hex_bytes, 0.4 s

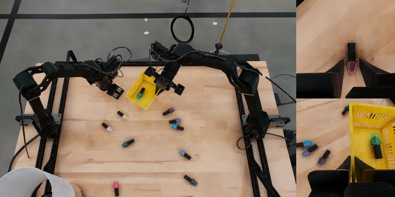R 31 923 446, -41 81 -42, -85 -17 51, 2. L -199 1018 511, 12 98 15, 79 0 -61, 26. Camera 1034, -1 91 41, 100 1 0

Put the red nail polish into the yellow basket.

800800800800800800FFF7FB8017C37EA7FA7F8FEE
